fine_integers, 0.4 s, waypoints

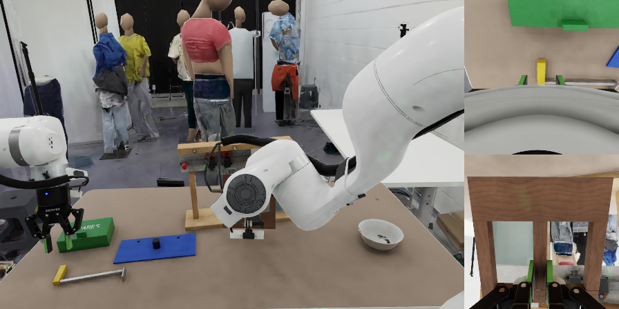R 490 -62 168, 88 -6 -47, 8 100 2, 17. L 399 456 72, -36 -7 -93, 19 -98 0, 47. Camera -268 -27 581, 93 1 -37, -1 -100 -4
48999,-6232,16802,1016,20540,-282,1657,39908,45563,7223,30383,2962,-5834,4690

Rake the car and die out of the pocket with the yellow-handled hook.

49389,-12400,15691,2294,22596,-495,0,39467,45533,5963,30386,2959,-5800,4630
